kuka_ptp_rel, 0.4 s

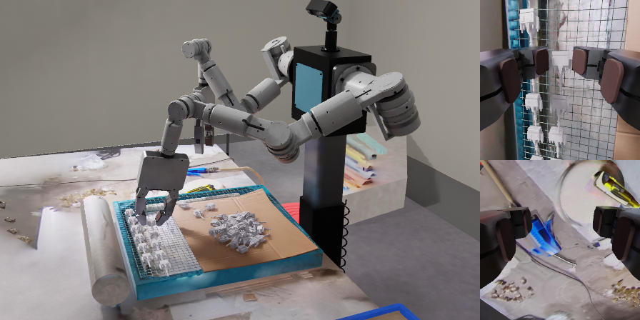R joints 154 -108 -63 -99 121 -142 -11, 364 -435 163, 2 0 -100, 65 76 2, 101. L joints -151 -104 143 -49 -41 80 44, 704 48 81, 20 -25 -95, -98 3 -22, 35. Camera 983 1742 928, -32 -88 -34, -94 34 0

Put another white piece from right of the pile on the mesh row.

L: PTP_REL {A1 0.33, A2 0.27, A3 -0.16, A4 -0.33, A5 -0.02, A6 -0.23, A7 0.06}
L: GRIP(49.5)
